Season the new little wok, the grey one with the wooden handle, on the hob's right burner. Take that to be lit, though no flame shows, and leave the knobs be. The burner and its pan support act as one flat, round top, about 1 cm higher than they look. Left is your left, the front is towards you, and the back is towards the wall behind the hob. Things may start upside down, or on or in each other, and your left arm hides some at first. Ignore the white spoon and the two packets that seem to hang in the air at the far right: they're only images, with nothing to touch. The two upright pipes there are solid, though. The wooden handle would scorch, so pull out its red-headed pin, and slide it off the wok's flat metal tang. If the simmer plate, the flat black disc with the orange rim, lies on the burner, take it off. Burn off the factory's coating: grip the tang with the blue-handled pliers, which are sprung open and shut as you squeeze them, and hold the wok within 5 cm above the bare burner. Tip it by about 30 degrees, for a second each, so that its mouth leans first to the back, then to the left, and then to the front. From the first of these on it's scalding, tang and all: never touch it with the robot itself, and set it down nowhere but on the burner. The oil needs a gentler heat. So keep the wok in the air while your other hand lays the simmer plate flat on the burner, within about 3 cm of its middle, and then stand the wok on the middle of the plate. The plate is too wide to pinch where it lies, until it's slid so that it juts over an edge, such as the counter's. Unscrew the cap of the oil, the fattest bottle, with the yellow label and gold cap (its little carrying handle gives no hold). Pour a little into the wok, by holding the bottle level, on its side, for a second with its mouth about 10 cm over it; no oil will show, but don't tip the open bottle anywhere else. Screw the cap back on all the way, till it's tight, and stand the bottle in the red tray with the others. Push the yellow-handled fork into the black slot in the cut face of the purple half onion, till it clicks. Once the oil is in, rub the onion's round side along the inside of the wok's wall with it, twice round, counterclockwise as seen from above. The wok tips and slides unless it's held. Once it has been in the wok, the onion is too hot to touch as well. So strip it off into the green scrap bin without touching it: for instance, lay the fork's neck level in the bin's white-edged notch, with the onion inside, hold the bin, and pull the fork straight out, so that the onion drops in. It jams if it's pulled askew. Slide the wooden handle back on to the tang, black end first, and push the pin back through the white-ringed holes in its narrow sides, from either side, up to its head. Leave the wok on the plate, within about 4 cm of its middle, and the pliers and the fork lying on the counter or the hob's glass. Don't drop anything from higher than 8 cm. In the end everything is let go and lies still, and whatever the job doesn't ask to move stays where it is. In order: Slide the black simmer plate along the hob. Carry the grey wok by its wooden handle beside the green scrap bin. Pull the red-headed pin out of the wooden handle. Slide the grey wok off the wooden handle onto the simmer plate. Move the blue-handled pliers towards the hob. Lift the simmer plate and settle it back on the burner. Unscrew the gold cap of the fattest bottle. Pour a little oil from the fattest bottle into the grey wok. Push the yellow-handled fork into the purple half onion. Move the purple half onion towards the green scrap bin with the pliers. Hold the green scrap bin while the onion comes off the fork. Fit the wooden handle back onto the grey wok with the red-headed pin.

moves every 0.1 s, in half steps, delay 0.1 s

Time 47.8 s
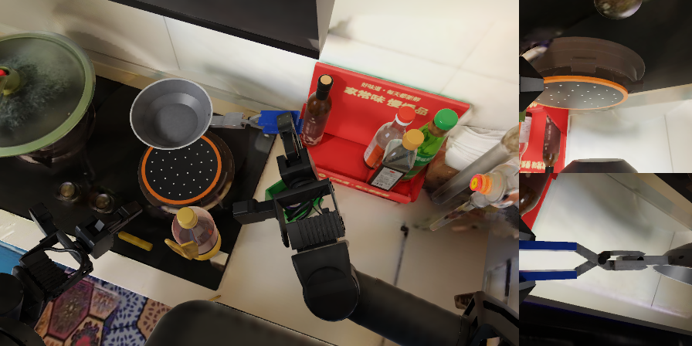C568 R508654340484513598466406507036e577634231 L427699310562534571532407518000e382627206

R500520486500498500490 L534506425541520539500
R499540472 L536504427541520539500
R496564456498496500490 L540498426545512537540
R495572450 L542492428550506532540
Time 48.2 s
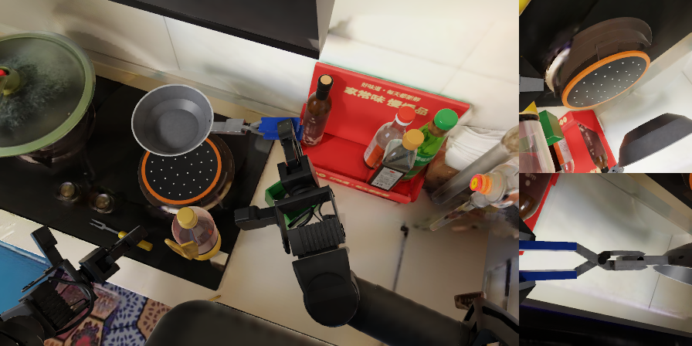C568 R508658337483512598466406505036e577635229 L432699297563530572559421482004e387624195

R496572454 L547490433553502525540
R497568460498498500490e497510484 L545490443555498523540
R495558474e495506495 L545496470554504527540
R496548490 L547504490551510534540e528546534
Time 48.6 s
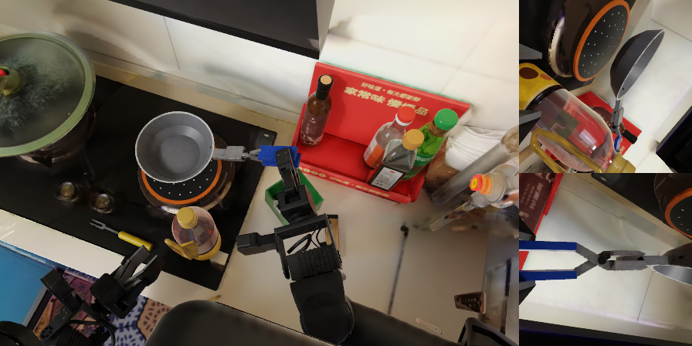C568 R508671329481512597466406505036e576639224 L441697284561513578572448453059e400628187

R498524498 L541506511547514538540e502546557
R495510497 L546512510544522541527
R494500499 L533508514536516532514
R494500499 L521506517528510523500
